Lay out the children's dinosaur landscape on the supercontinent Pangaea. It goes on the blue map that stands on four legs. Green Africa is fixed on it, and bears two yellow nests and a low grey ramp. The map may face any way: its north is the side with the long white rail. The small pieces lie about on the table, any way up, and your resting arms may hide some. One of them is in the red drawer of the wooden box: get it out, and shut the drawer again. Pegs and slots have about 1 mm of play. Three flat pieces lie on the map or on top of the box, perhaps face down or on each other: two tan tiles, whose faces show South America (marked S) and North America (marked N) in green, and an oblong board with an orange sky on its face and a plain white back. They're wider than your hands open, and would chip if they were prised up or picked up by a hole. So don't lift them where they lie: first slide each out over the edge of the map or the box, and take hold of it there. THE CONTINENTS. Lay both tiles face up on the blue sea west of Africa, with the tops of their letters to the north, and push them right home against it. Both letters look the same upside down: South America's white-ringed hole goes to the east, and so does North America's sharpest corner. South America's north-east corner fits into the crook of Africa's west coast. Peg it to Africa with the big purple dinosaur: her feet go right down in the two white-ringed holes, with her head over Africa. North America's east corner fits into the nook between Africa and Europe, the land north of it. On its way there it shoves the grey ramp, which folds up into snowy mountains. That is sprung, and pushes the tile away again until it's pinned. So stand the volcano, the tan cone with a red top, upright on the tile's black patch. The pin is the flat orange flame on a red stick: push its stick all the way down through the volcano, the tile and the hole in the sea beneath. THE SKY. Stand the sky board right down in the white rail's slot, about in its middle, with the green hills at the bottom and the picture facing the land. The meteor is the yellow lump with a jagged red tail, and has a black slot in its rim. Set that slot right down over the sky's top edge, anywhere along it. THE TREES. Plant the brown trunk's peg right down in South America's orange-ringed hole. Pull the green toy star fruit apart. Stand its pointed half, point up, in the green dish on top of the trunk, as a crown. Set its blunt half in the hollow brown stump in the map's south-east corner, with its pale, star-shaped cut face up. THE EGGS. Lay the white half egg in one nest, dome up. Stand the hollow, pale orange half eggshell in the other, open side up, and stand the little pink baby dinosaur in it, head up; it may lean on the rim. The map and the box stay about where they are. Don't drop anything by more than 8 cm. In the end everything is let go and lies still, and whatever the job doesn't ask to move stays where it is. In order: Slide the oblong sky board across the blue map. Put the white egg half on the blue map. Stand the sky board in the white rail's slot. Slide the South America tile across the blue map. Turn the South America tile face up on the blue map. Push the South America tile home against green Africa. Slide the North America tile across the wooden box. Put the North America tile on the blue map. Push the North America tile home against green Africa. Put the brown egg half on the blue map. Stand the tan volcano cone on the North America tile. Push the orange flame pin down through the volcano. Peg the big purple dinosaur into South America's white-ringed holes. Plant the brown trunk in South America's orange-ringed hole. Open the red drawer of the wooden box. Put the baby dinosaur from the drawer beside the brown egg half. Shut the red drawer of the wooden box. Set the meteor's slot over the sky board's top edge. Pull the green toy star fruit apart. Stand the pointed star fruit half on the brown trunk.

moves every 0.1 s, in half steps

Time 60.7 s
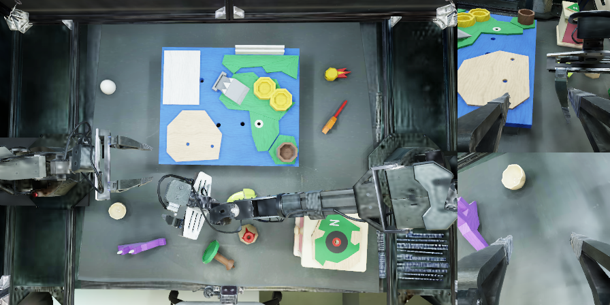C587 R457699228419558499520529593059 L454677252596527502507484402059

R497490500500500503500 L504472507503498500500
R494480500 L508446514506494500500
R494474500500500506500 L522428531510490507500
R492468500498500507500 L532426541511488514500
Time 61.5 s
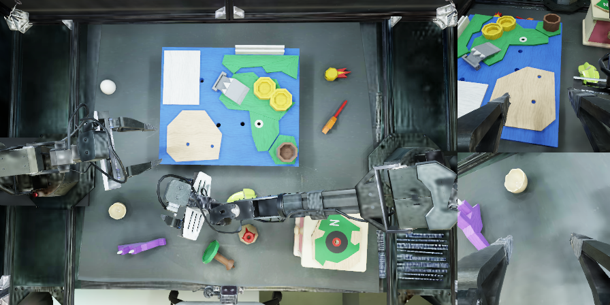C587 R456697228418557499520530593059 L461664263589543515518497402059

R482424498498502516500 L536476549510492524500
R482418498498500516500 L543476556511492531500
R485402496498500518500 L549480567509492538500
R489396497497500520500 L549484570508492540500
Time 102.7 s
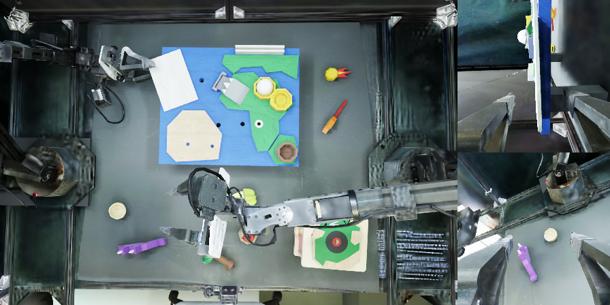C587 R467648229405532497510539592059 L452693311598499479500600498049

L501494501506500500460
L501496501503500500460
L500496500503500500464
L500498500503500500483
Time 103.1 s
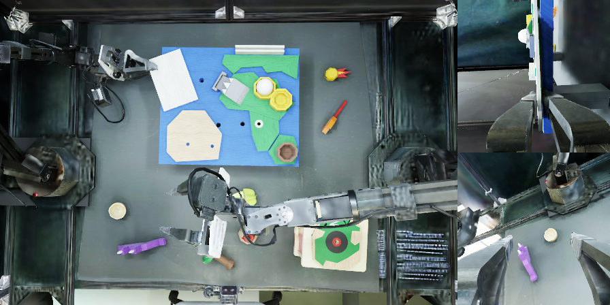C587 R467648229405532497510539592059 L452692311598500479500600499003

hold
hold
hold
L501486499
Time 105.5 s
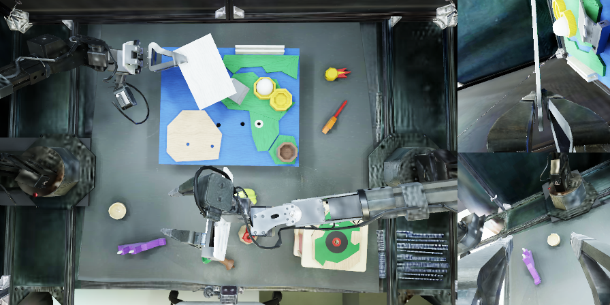C587 R469642230404528497508540591059 L476664306599511490492596527003

R511488503500500503500 L558432488520490495498
R510494502 L544446491517494495498
R511496503 L540444489513492493498
R511492503501500501500 L538436488513490493498
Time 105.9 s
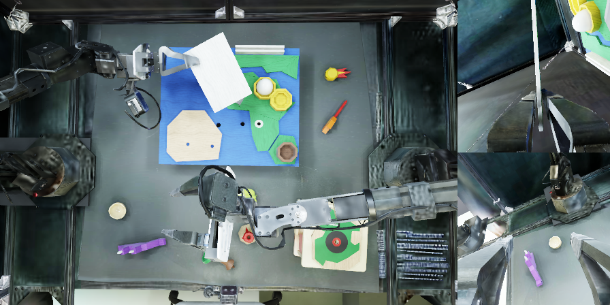C587 R470639230404526497508540591059 L483656302599511495492594534003

R514488503 L547424477514490492498
R510494502 L537440481511494492498
R510494502499500501500 L531438481509494492498
R511494503 L530432479507492490498
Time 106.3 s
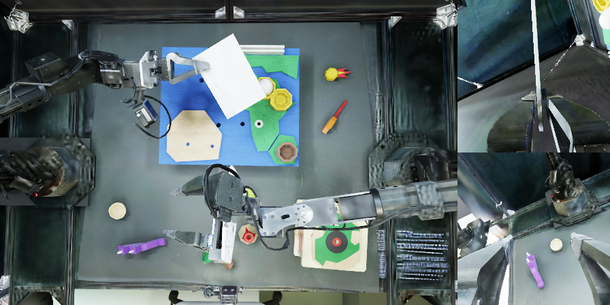C587 R471636230403524497507541591059 L489647297600508499493592539003

R513490504500500503500 L534422469507490490498
R510494502 L529436475506494492498
R510496502 L522434476503492492498
R511494503501500501500 L517424478502488490498
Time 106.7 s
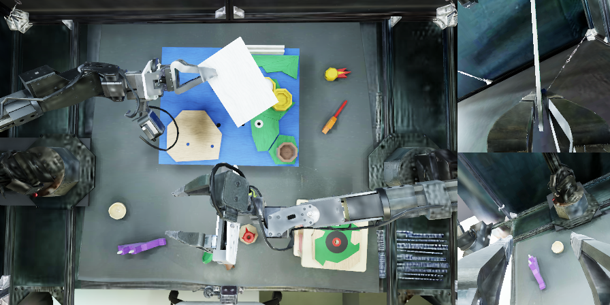C587 R473633231403522497506541591059 L493638291600505504494592540003

R514490503 L517412469500484489498
R511494503 L517432475499490490498
R511494503500500500500 L506432480487484493498
R515488504500500503500 L496424484476474495498
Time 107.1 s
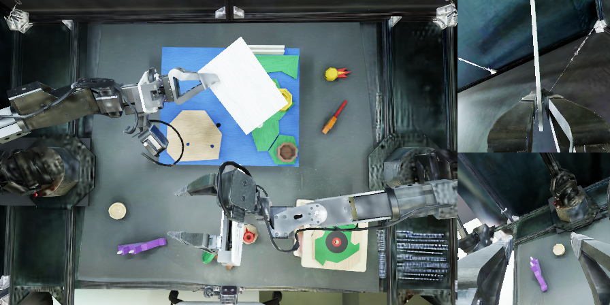C587 R474630231402520497505542591059 L494628286599502513493593535003

R514492503 L497432486482480496498
R516490502500500503500 L494456491477482500498
R516488502500500503500 L487474510470478504498
R518482504500500503500 L481490521463474508498
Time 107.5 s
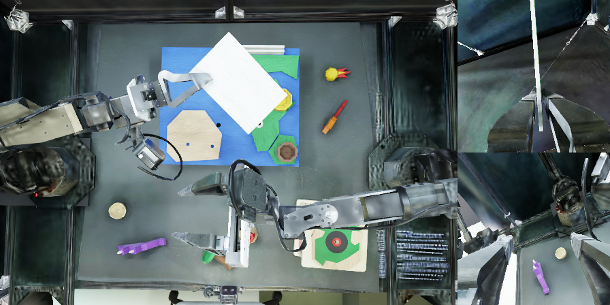C587 R477625231401517497504542591059 L491623284597507525488597519003

R520480503500500503500 L480504522462476509498
R521480505499500504500 L480520531462478512498
R521484505499500504500 L480528534463476514498
R520484503500500503500 L478532538463476514498
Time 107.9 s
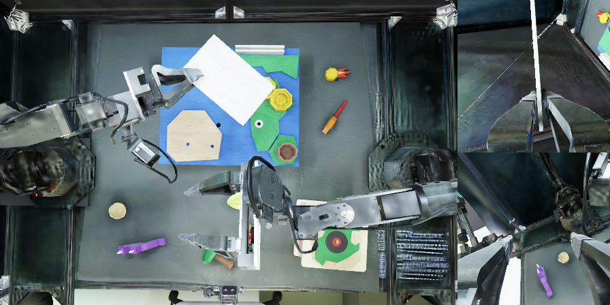C587 R481619232401513497503543590059 L486629288591524533478597492003

R521484502500498503500 L477536542467478515498
R521484505500500503500 L475540544466478514498
R520486503500500503500 L475542544463478514498
R520488503500500503500 L475546541463480514498
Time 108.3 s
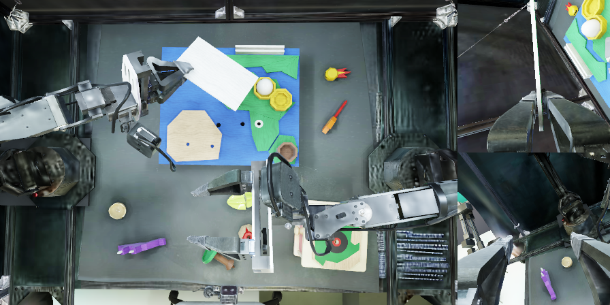C587 R484614232400509496501544590059 L482637293585539536471591471003

R520488506501500504500 L477552536462480515498
R521490505 L477552531460482514498
R520490503500498503500 L478550527459484512498
R520492503500500503500 L478548524457484511498
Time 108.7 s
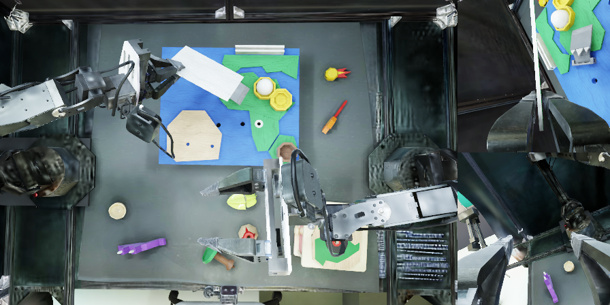C587 R489608233400504496498544590059 L475649297576557532467576444003

R518492502500500503500 L479546521457484508498
R518494504 L480542517457486508498
R515494504499500501500 L483536514458486505498
R508504503 L493520513472490502498
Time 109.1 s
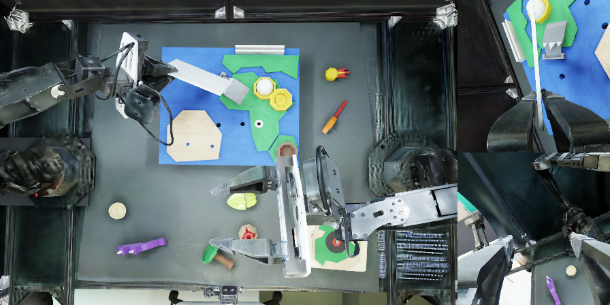C587 R492604234400501496497545589059 L470658298570568522469557424003

R504508501 L494516508473492501498
R506510500501500499500 L496512507472494500498
R506510500 L496512507475494500498
R506508500501500499500 L498508507473494498498
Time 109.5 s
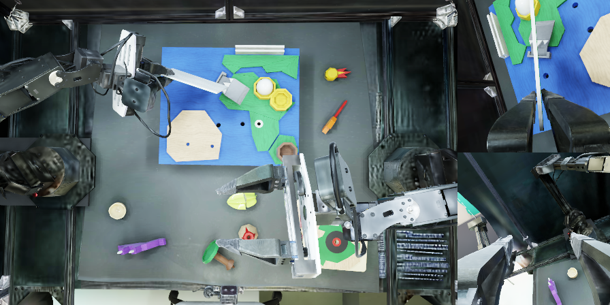C587 R494601234400499496496545589059 L468662297569572513472543414003

R503510503501500499500 L500506506473494495498
R503510500 L500504506473496495498
R503512500 L500500506476496495498
R504510501501498499500 L503498506479496495498
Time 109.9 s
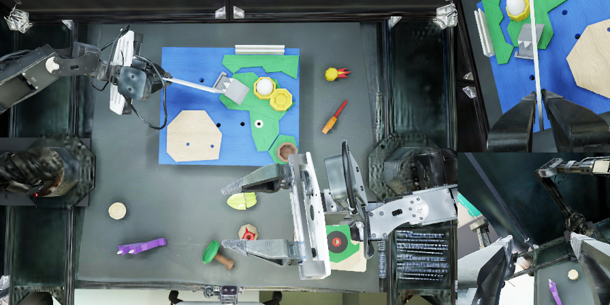C587 R496599234400497496495545589059 L466664296569572504475528407003

R504510501 L506496506482498496498
R500514500 L507494510490498496498
R494518503 L507492513
R491522503 L507494513
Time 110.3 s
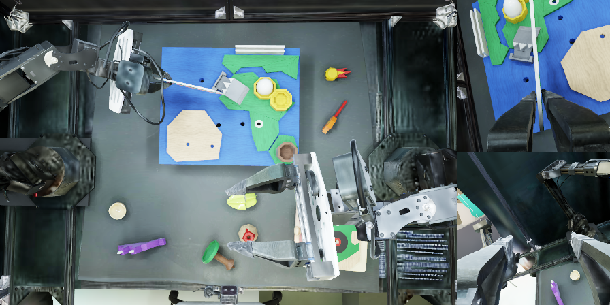C587 R498598234400496495494545589059 L466664295570571500477523405003

R491522503 L507494513
R492522500 L505494514
R492522500 L506492511
R492520500 L503494509
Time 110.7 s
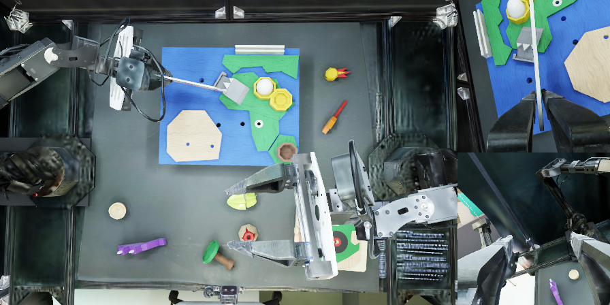C587 R497599234400497495494544589059 L467663296571571500477523405003

R493514501
R496510501
R497504500
hold
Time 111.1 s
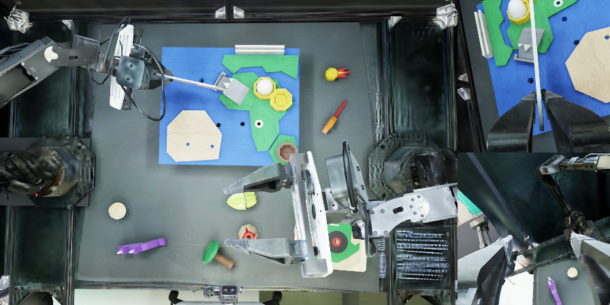C587 R497601234400498495495545589059 L467663297571570500477523406003

hold
hold
hold
R499520487500494497500 L510506507501492499498
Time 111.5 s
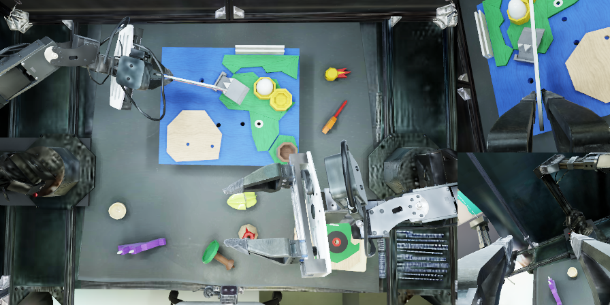C587 R497601234400498495495544589059 L467663297571570501478524405003

R498542475499486493500 L518514513500484497498
R498564460500478489500 L525520514500476494498
R499572456500476489500 L527526510500474494498
R499572459499476490500 L525528509500476494498
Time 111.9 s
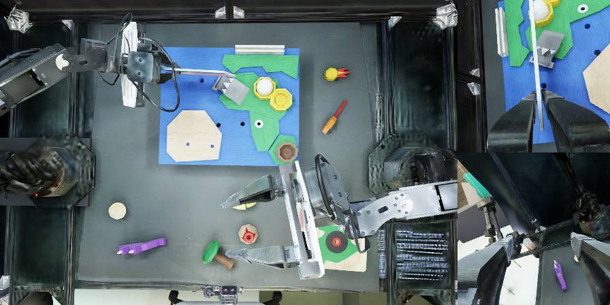C587 R496611228402505483486544589059 L471664301574567512493525404003

R503566460496476493500 L527526507500476494498
R505546473493484498500 L517520500499484496498
R509546469487482498500 L517520500500484494498
R512554463486478497500 L518522502500482492498
